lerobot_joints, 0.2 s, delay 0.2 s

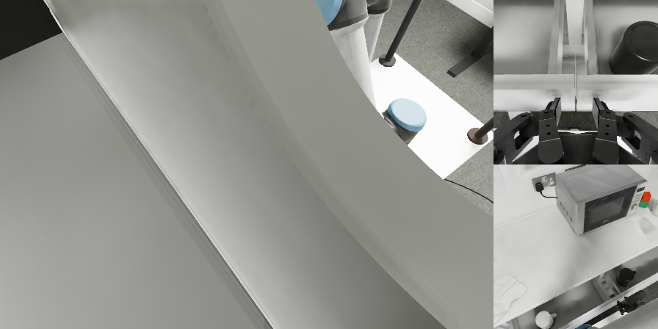R joints -277 -51 149 -184 -56 -98, 238 -325 -86, 57 0 -82, 0 -100 0, 40. Camera 741 184 1037, -28 -37 -89, -80 60 0
{"j1.pos": -276.5, "j2.pos": -50.6, "j3.pos": 149.3, "j4.pos": -184.2, "j5.pos": -55.7, "j6.pos": -97.6, "grip.pos": 47}

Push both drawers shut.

{"j1.pos": -267.3, "j2.pos": -48.4, "j3.pos": 146.0, "j4.pos": -189.4, "j5.pos": -55.2, "j6.pos": -86.5, "grip.pos": 47}
